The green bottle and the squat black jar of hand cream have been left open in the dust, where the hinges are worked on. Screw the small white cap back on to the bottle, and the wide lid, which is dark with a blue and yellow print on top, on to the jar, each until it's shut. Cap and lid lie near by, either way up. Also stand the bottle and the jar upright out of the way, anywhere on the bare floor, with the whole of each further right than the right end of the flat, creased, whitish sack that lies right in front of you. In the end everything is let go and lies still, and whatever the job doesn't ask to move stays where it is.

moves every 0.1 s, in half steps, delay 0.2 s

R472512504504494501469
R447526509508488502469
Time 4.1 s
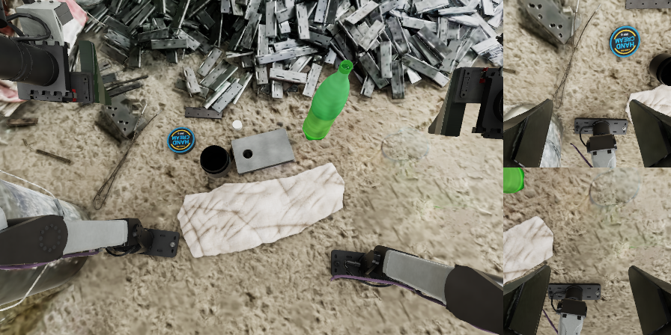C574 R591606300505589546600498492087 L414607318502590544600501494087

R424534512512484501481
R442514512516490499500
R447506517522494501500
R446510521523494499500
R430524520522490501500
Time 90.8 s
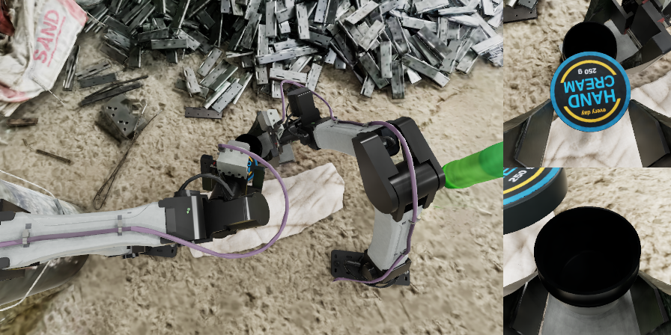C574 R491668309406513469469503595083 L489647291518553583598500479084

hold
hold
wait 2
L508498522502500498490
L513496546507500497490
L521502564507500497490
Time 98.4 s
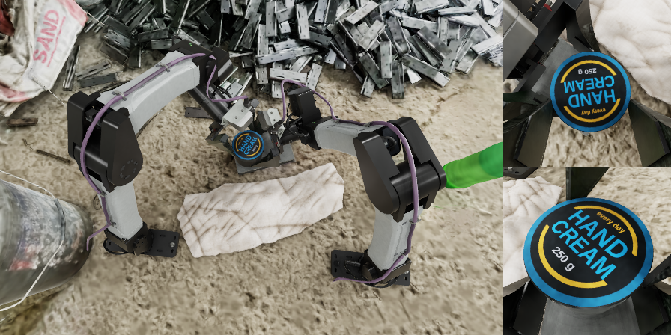C574 R491667310406513469469503595083 L492654312563558449439497421084

L499512496506510499490
L498512498506508501490
L498512498504506501490
L498510498504506501490
L498510498
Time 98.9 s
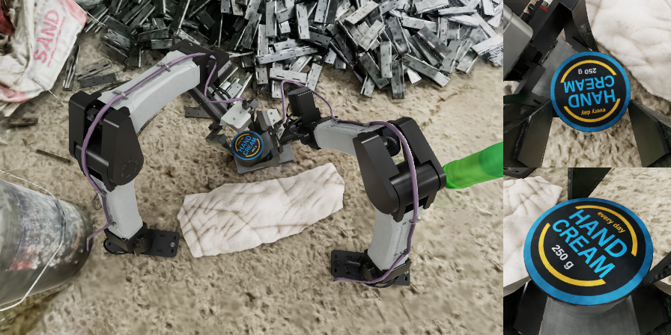C574 R491668309406514469469502595083 L491654312563558448437499422084

L500510498
L500508498
L500508498
L500508498
L500508498
L500508498
L500508498
L500508498
L502504500502502500490
L501498504500500500490
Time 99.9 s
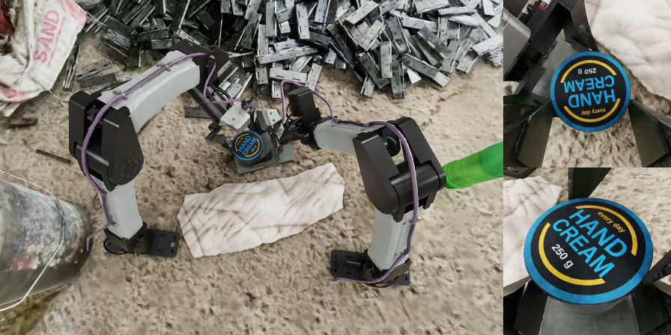C574 R491668309406514469470503595083 L491654312563558448437499423084

L501498504500500500514
L502498502
hold
L506490501496494499500
R500502502505498503490 L506488501494490501500
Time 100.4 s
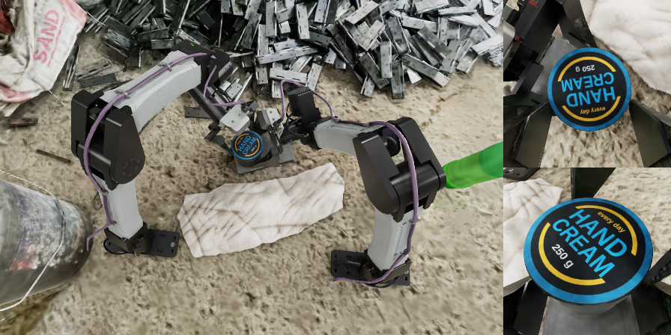C574 R491667309406514469470506595083 L491655312561560447434501425086

R500502502505498503490 L506488501494490501500
R500502500505498503490 L498486508494490501500
L491482514494490501500
L483474521494492499500
L476466526494492499500
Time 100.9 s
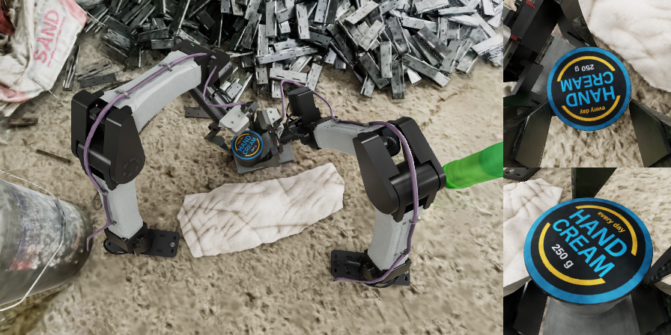C574 R491667309406513469470506595083 L491655312560560447433501425086

L473456521497478497500
L472446515499464496500
L480450500497454495500
R500504502 L492444498504446493500
R499502504 L503446505508442490500
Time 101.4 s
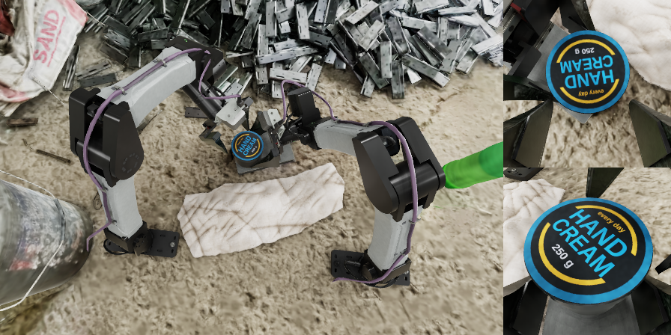C574 R491667309406512468468503595083 L486655313562560449439495421086

R499502504 L508452512507438485500
R499502504 L511456517507436485500
R499504504 L515456517505436485500
R499502504 L516454520507438485500
R499502504 L516454522509438486500
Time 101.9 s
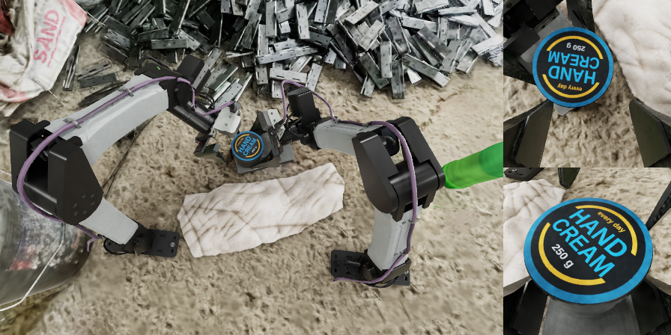C574 R491667309406512468468503595083 L483654308572563471467495406087

R501502504 L518454522511440486500
R501502504 L520452523513440486500
L519450525514438484500
L519450525514438484500
L519450525514438484500
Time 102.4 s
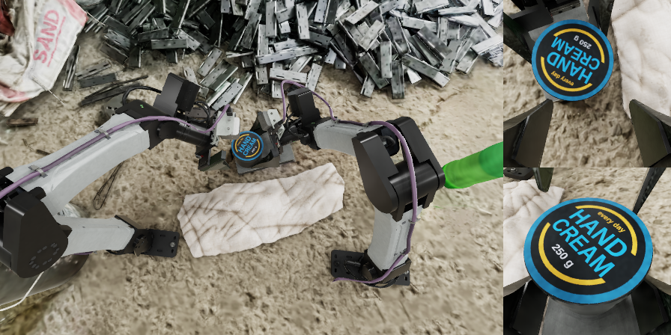C574 R491667309406512468468503595083 L483654305576565497501494400087

L519448527516436483500
L516448530516452483500
L513446534516466481500
L512446537514478481500
L514448530514486481500
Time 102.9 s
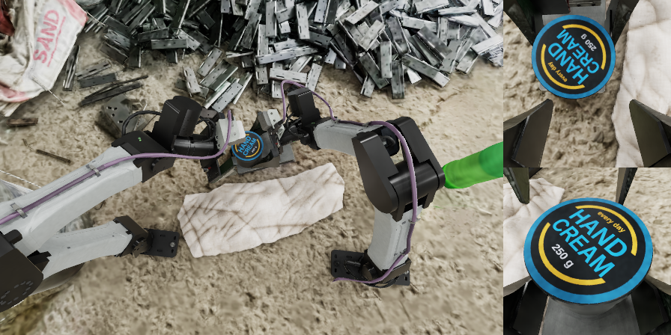C574 R491667309406512468468503595083 L484655303572567520530496405087

L513450523514492481500
L514450521516494481500
L512454519514496483500
L511466517511498488500
L508482512506498493500
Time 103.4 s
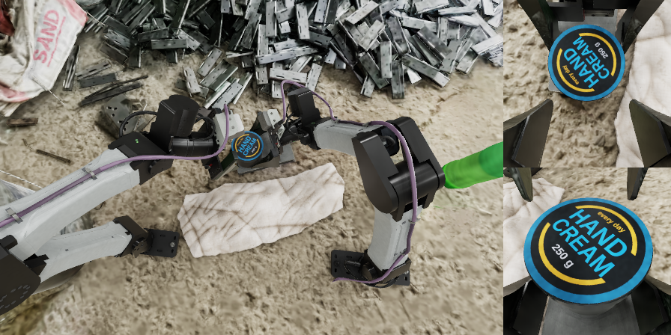C574 R491667309406512468468503595083 L484651306573563527536498407087

L505492505
L503496503
hold
hold
hold
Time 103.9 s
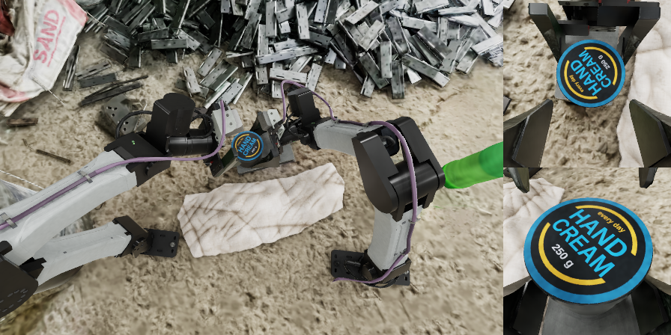C574 R491667309406512468468503595083 L485648307575559530537500407087

hold
L500514498
L500526498500498500500
L500528498
L502532500
L505528505
L505532505
L509530504
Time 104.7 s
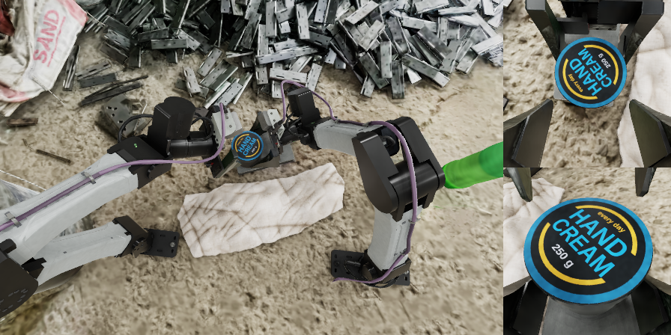C574 R491667309406512468468503595083 L486650307576558531537500407087

L513524505
L513518507
L512514509
L514508511
L514504509
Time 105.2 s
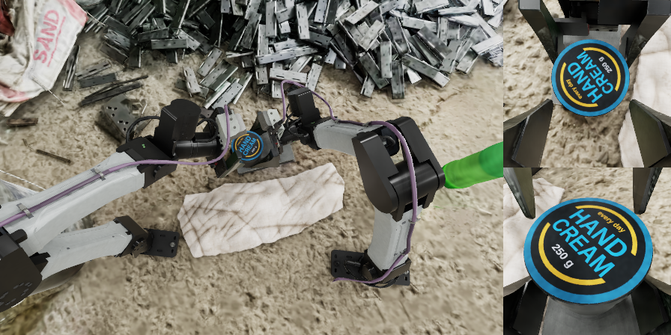C574 R491667309406513468468503595083 L487653308576558530538499407087

L510500508
L508496510
L508494512
L508494512
L508494510
L507496508
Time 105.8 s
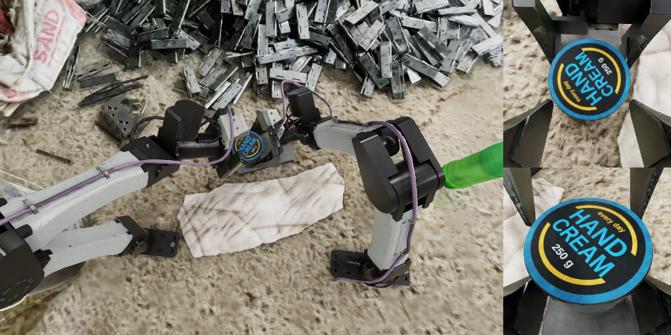C574 R491667309406513468468503595083 L488655308575559530538499407087

L503500505
hold
hold
hold
hold
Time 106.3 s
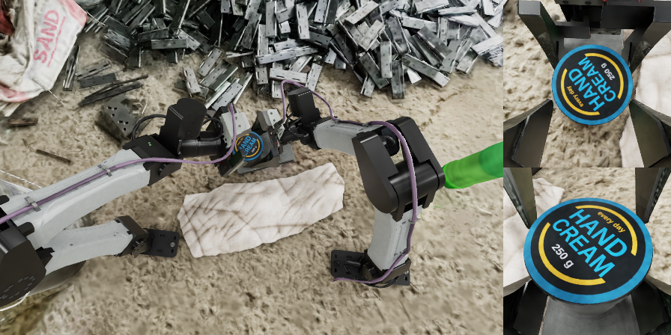C574 R491667309406513468468503595083 L489654309575559531538500408087

L502500498
L506500499
L510500500
L514500503
L513500505
L511500504
L506500501
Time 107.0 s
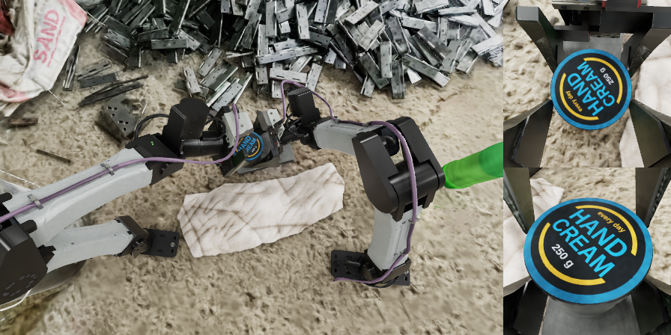C574 R491667309406513468468503595083 L491654309575559531538500408087

hold
R500500500500500500509 L502498500500500500483
L502498500500500500483
L502498500502500500486
L502498500502500500486
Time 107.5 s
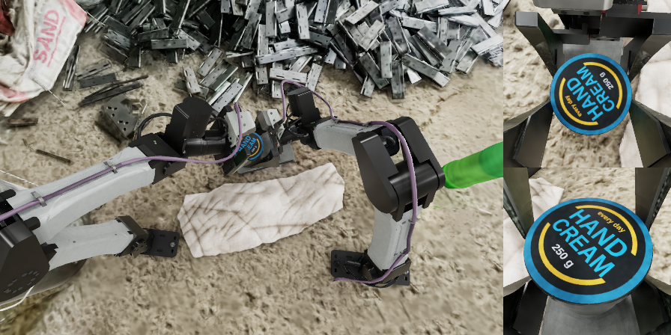C574 R491668309406513468469503595083 L491654310575559531538499408085

L502498500500500500486
L502502500500516502490
L502506500499532504490
L502506500500546502490
R499498496 L501506494500556500490
R500498492 L499506485500562500490
R501496488 L498506481500566498490
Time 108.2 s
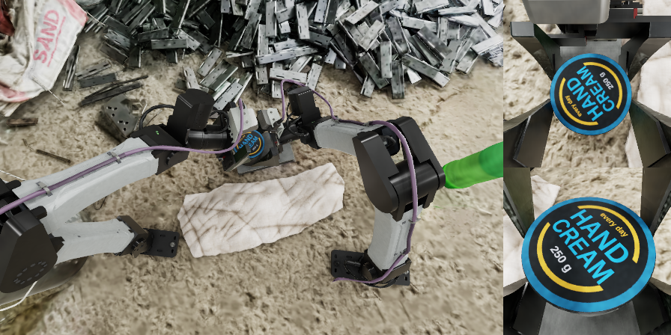C574 R491668311406514470471503596083 L492654311576561523529499404085

R499494485497494503500 L498506479500568498490
R499494484495494503500 L497506475501568496490
R497494483495494505500 L496506472499568496490
R497494483495494505500 L494506472499566496490
R497494483495494503500 L492504472497566495490
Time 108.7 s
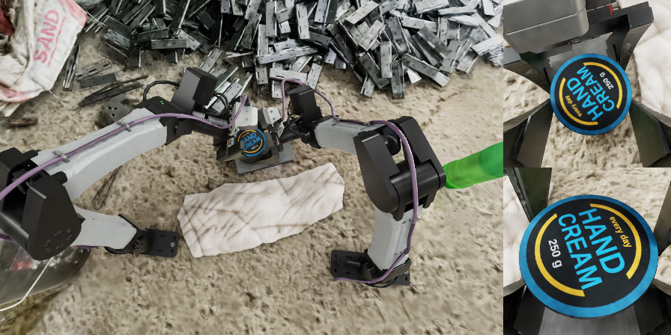C574 R491668312405516472472501596083 L493654313579562497497499400085

R499496484493494503500 L490506471497566495490
R499498484494496501500 L488506471497566493490
R499500485494496501500 L486506470497564493490
R499500487494496501500 L486506470497564493490
R499500487494498499500 L485506472495564493490
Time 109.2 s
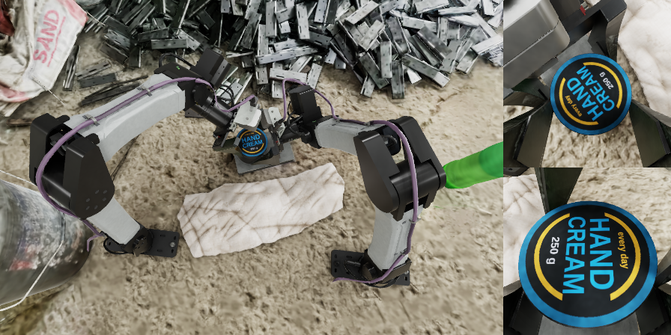C574 R491667312405514471471500596084 L494654313572563470462498407085

R498500489 L485504472496548491490
R498500491 L485504474498532491490
R498500491 L487504477498520491490
R499500496 L490504481497514493490
L493504486497510493490
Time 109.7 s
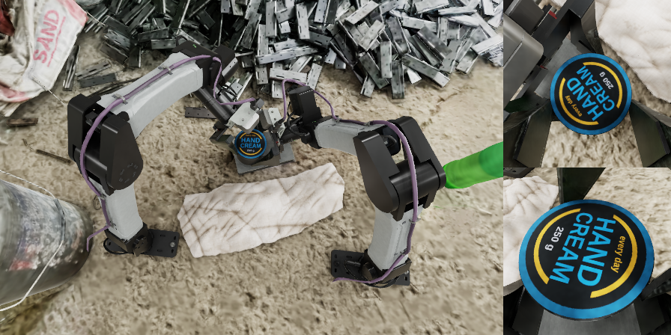C574 R491667310406513470470502595084 L494654312562562452440498420084

L492504488497508495490
L494504489497508495490
L494504489495506497490
L496502491495504497490
R501500504 L498502491
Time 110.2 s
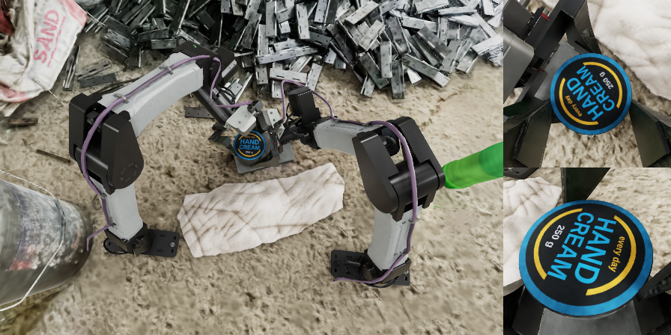C574 R491668310406513469469503595085 L493654311561561450436500423084

R501500504 L498502491
R501498506 L497502493
R501498506 L497502495
R501498506 L497502493
R501498504 L497502493
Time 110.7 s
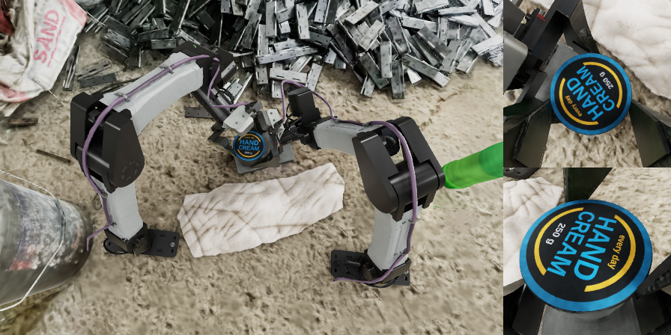C574 R491668309406513469469504595084 L493654311561559448435501424084

R501498504 L497500493
R501498506 L497500495
R501498504 L497502495
R501498504 L497500495
R501498504 L499500496
R501498506 L497500495
R501498506 L497500495
R501498506 L497500495497498503514
R501498506 L499500496
R501498506 L499500496
R501498506 L497500497
R501498506
R501498506
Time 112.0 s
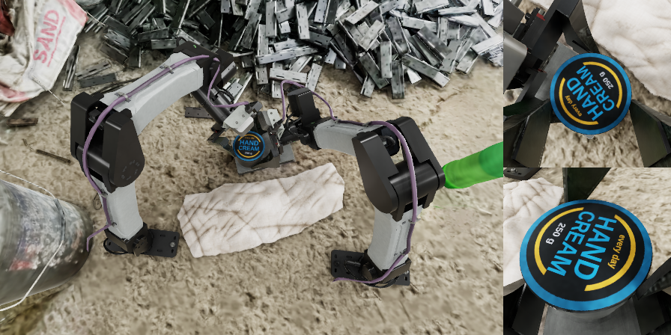C574 R491668309406513468469505595084 L493654311561559448435501424086

R501498506504500501490
R501500506
R499498506
R498498508
R499498506
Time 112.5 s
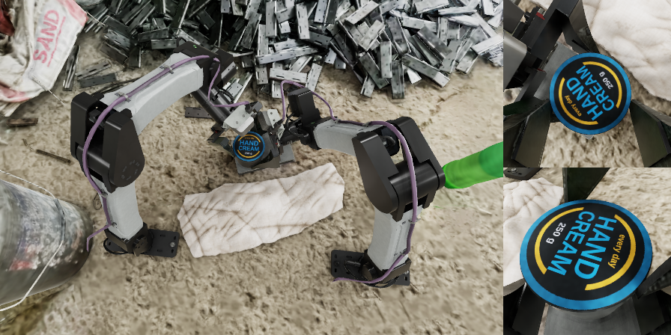C574 R491668309406513468469505595084 L493655311561559448435500424087

R498498508 L494494511
R499498506 L487490522
R499498506 L482480527
R499498506 L473474531
R497500503 L473460529
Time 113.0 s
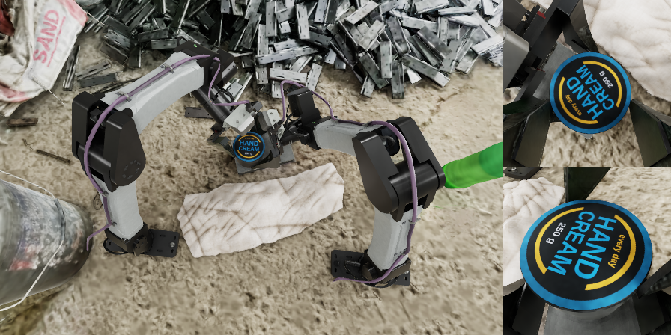C574 R491668309406513468468504595084 L492654311561559447436498424087

R497500503 L477450522505504497500
R497484503 L484440517505492497500
R499470506 L484434507500478498500
R499454506 L487430495496466499500
R499440504 L495416497501460496500
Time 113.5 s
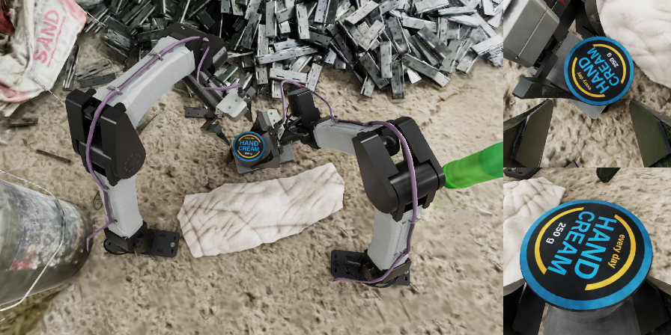C574 R491668309406513468468504595084 L489649317562560450438500422087

R498440502 L510410510510456492500
R498452500 L518414520515454489500
R506460499500506502490 L521420527513454486500
R516460499498512500490 L522420529515454487500
R538460504500520502490 L524434532515466485500
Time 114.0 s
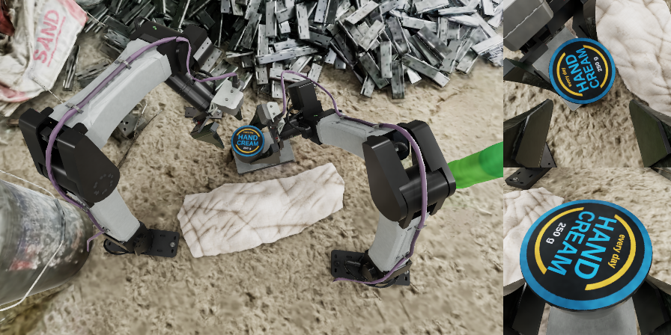C574 R490661310406514469469503595084 L485639313569562463459491409087

R560462515502526502490 L522450531517480487500
R580476527503530503490 L520464533517490487500
R587488531503532503490 L516472530517496489500
R575494524504526501490 L515474528519498488500
R573502520504524501490 L515474528521500488500
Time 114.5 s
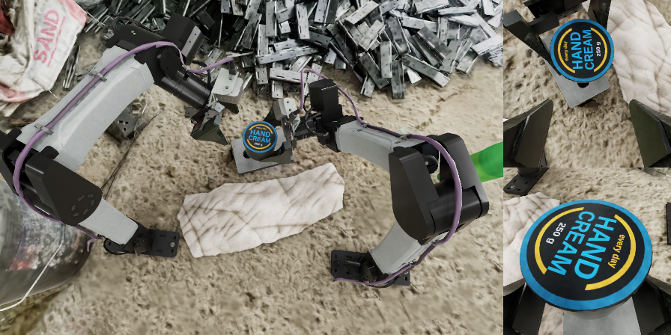C574 R500655311403514482482505598084 L486633314575562475476490403087

R573504520506524501490 L515474524519502490500
R584510518506526501490 L511476517516502491500
R588512521508528502490 L508478512512502492500
R587510523510530502490 L504480509509502494500
R585510522512530501490 L505484505507502495500
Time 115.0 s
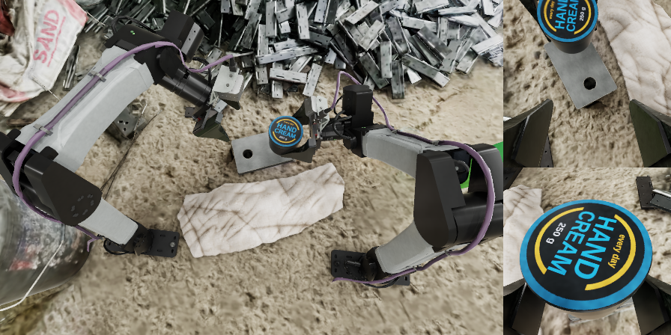C574 R517657316401514499501508600084 L487632316576561478477495403087

R585510522510530500490 L504492501
R585508522510532500490 L502496498
R586508520508532500490
R586508516508532500490
R588504519508532500490
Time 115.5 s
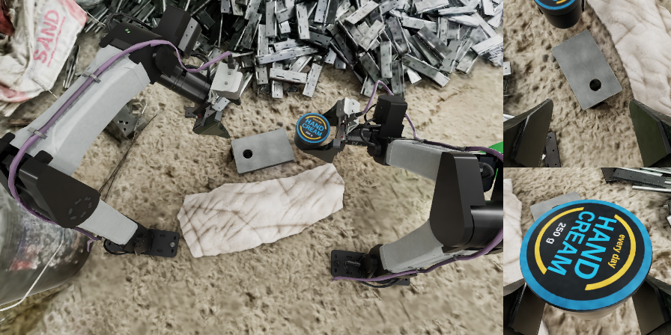C574 R535661320403515521522506597084 L487630317577560481476499403087

R588502517508534500490
R589502515509534498490
R589500513507534497490
R589498515507532497490
R589500513507534497490
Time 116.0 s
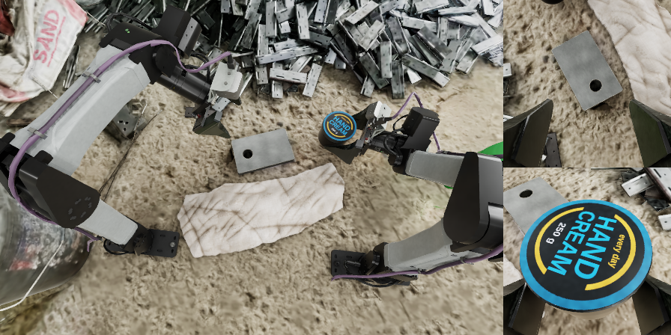C574 R553663323410515542543506590084 L488629317578560480476500403087

R590504511507534497490
R566504506504528499490
R562506507504530499490
R556510506504530499490
R548512504502528498490
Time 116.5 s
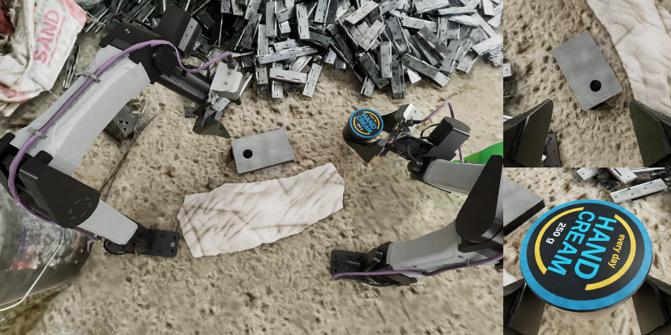C574 R570663326421515560561503579084 L488629317578560480476499403087

R541516507502530498490
R531520507502532500490
R522526503500526500490
R520526504502520500490
R517524506504514499490
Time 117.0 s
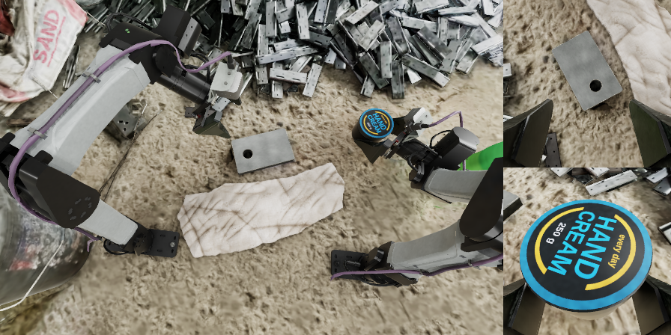C574 R577664327431515571572503569084 L488629317578560480476500403087

R514528503504512499490
R510528500502510500490
R511526498502508498490
R510524500502508498490
R509522498502508498490
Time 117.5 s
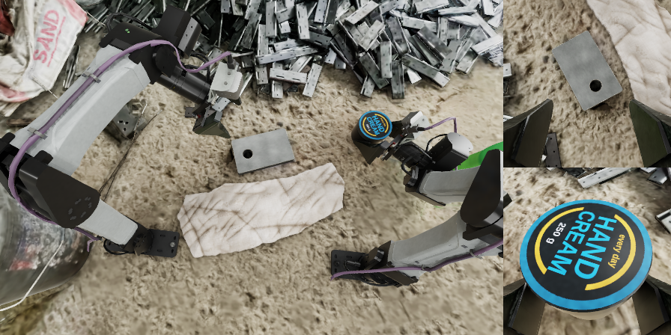C574 R578668327434514574575503566084 L488629317578560480476500403087

R509522498502508498490
R509522498502508498490
R509520498502508498490
R509516496502508498490
R507512495502508498490
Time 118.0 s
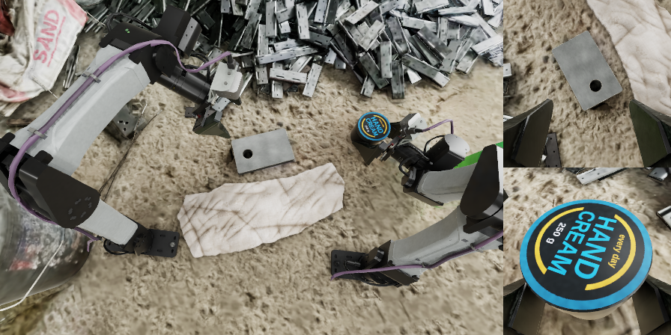C574 R578671328434514574575503566084 L488629317578560480476500403087

R507510495502506498490
R507512495500508500490
R507512495500508500490
R507510497500506500490
R506502501
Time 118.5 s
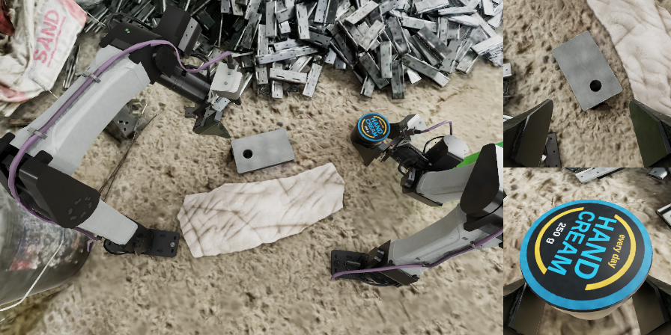C574 R578672327435514575576503565084 L488629317578560480476500403087

R505498503
R503498503
hold
hold
hold
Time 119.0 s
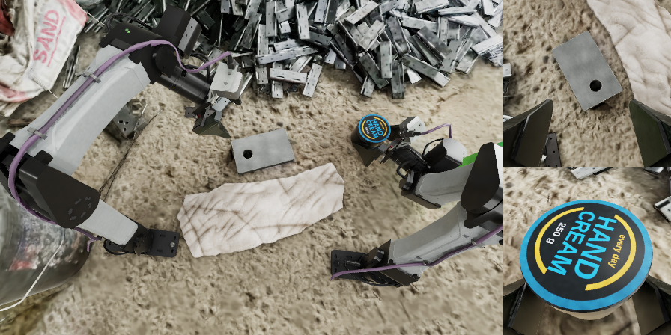C574 R579672327437514576577502564084 L488629317578560480476500403087

R498500500500500500514
hold
hold
R497506495
R497506495
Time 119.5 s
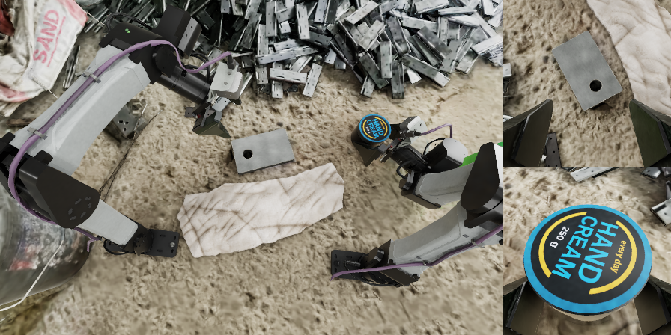C574 R579672328437513576577500564087 L488629317578560480476500403087

R497506495
R516502473
R533496450
R530494453
R528478453
R525472450502490498500
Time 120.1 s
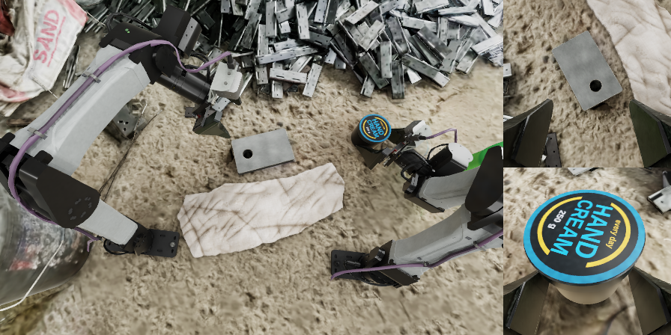C574 R584672324439514578579503561087 L488629317578560480476500403087

R523456448500498498500
R520440453498508500500
R503430466494516499500
R489428473488520499500
R483436484482526500500
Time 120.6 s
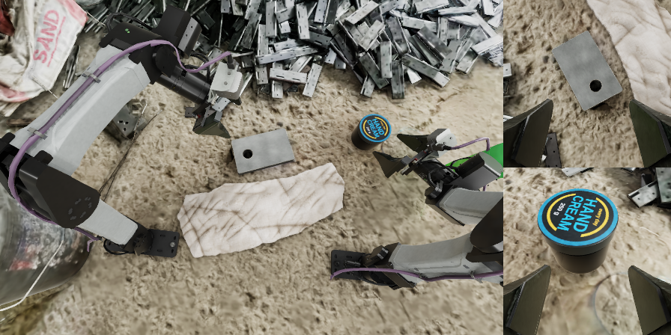C574 R591664317443515581582498558087 L488629317578560480476500403087

R483442492479528504500
R483476492478522508500
R491504492479516510500
R497520493481510510500
R495516495486506507500
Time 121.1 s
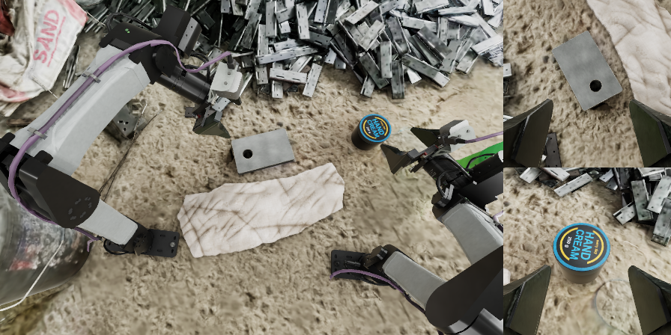C574 R589649315454518587588494547087 L488629317578560480476500403087

R493510494491502506500
R493508496493500505500
R495504497
R496500499
R498496502
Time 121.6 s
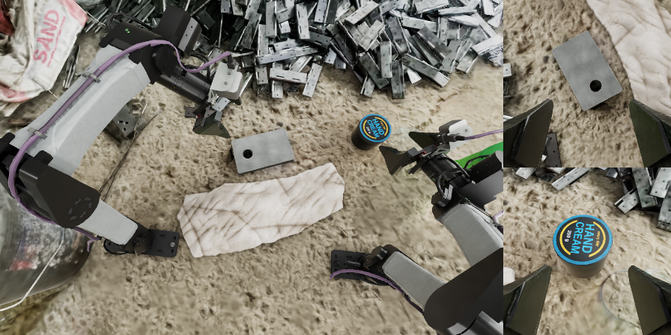C574 R589651314457522587590501544087 L488629317578560480476500403087

R500494502
R502492502
R502492502
R502492502
R502492502
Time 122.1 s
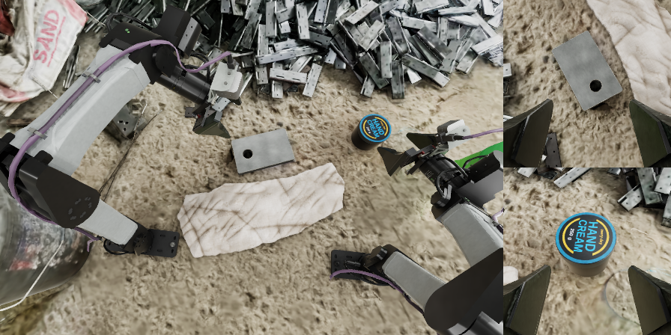C574 R589652314456523587590503544087 L488629317578560480476500403087

R502494502
R502496502
R502496502
R502496502
R502496502
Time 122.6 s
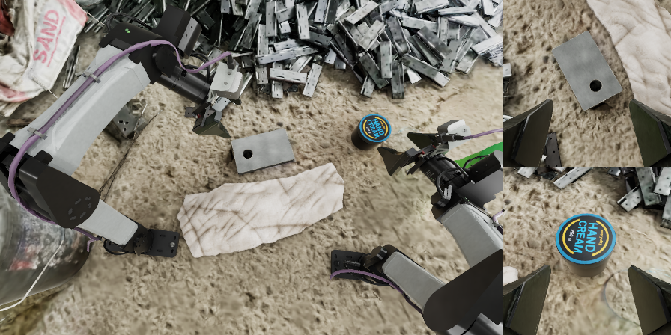C574 R589652314456523587590502544087 L488629317578560480476500403087

R502496502
R502496502
R502496502
R502496502
hold
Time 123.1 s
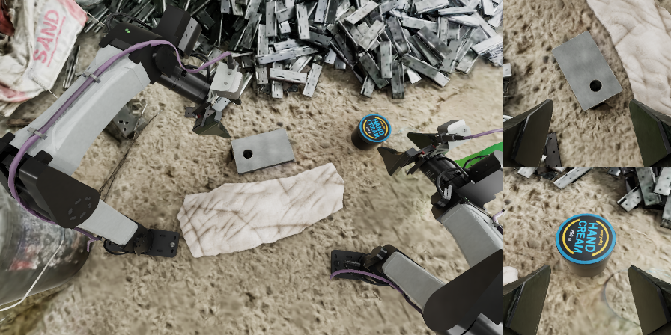C574 R589651314456523587590502544087 L488629317578560480476500403087

hold
hold
hold
hold
hold
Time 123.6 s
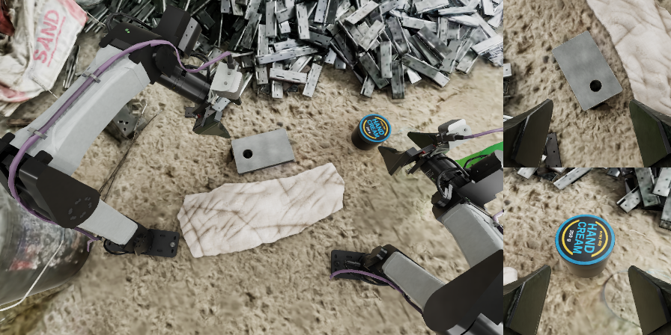C574 R589651314456523587590502544087 L488629317578560480476500403087

done
